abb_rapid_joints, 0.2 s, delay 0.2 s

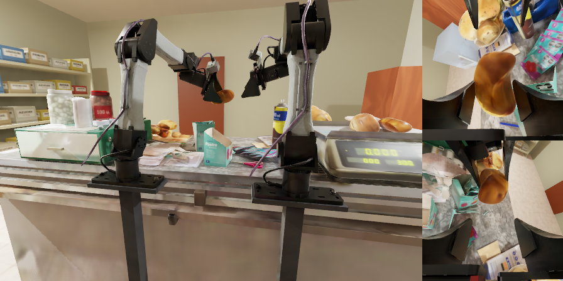R joints -2 97 89 -42 -70 -74, 405 -94 269, 25 93 -27, 90 -12 42, 80. L joints -11 101 89 -29 59 74, 430 18 248, 23 -91 -34, -82 1 -57, 67. Camera -476 -106 243, 96 18 -22, 18 -98 0
T_ROB_R: MoveAbsJ [-1.6,97.2,88.9,-42.2,-69.7,-74.1], vmax, fine, tool0;
T_ROB_R: g_MoveTo 80.3;
T_ROB_L: MoveAbsJ [-10.6,101.1,89.0,-28.6,58.7,74.0], vmax, fine, tool0;
T_ROB_L: g_MoveTo 67.2;

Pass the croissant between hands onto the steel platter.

T_ROB_R: MoveAbsJ [1.5,96.2,84.9,-32.3,-67.2,-66.8], vmax, fine, tool0;
T_ROB_R: g_MoveTo 87.0;
T_ROB_L: g_MoveTo 60.0;
